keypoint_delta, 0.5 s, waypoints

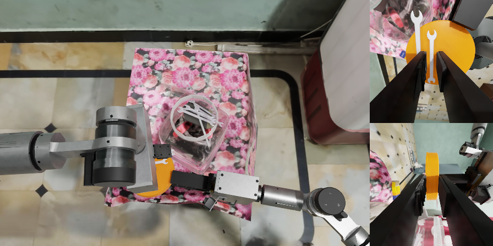R -34 700 101, -98 2 18, -2 -100 1, 19. L -97 677 133, 0 100 1, 15 1 -99, 15. Camera 917, -3 95 31, 100 3 0

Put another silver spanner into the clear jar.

R500501500500480500501518500 L500502501498499513502499486
